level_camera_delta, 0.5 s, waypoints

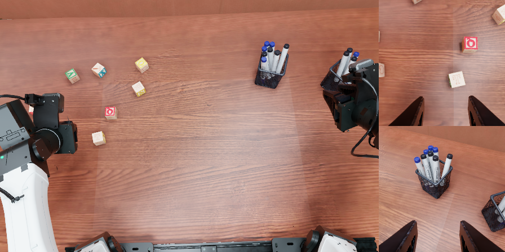R 310 655 318, -30 60 75, 93 1 37, 36. L -320 712 259, -1 83 56, 100 -1 2, 36. Camera 896, -3 94 35, 100 3 0

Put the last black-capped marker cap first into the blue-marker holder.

R499498500501500500500 L500500500500500500500
